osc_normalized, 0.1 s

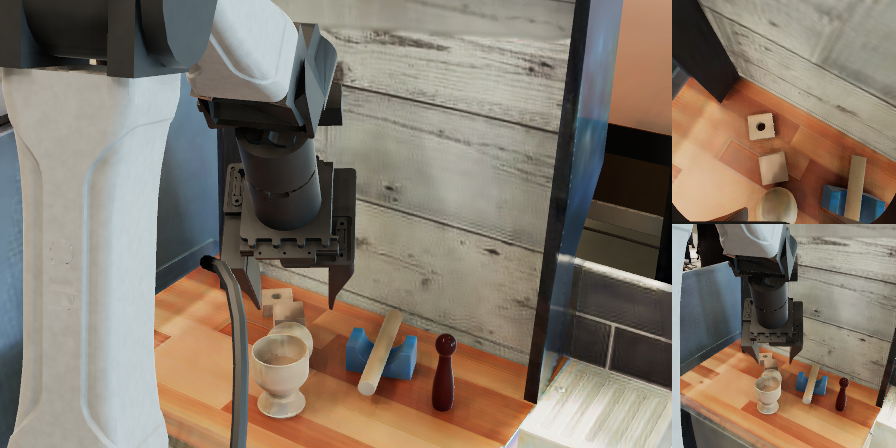R 379 137 69, 46 23 -86, 50 -86 3, 61. Camera -209 -288 531, 74 48 -47, 54 -84 0

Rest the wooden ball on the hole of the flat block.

[0.000, -0.002, -0.001, 0.000, 0.000, 0.000, -0.69]
